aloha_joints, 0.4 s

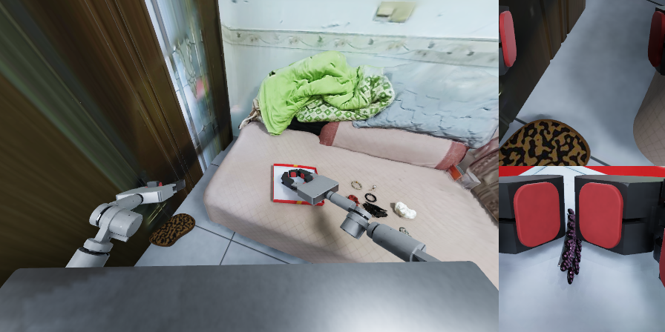R joints 122 -77 39 40 -2 11 -144, 815 -246 31, 81 44 -39, 48 -88 0, 2. L joints -85 -89 109 -113 18 61 -26, 713 421 63, 76 1 -66, 3 -100 2, 106. Torso joints 262. Base. Camera 132 1 805, 69 -1 -72, -2 -100 0
[-1.477, -1.548, 1.904, -1.967, 0.306, 1.066, -0.456, 1.00, 2.122, -1.349, 0.688, 0.691, -0.029, 0.193, -2.515, 0.02, 0.262, 0.000, 0.000, 0.000]

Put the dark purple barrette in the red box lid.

[-1.477, -1.548, 1.904, -1.967, 0.306, 1.066, -0.456, 1.00, 2.122, -1.349, 0.688, 0.692, -0.028, 0.194, -2.516, 0.39, 0.262, 0.000, 0.000, 0.000]
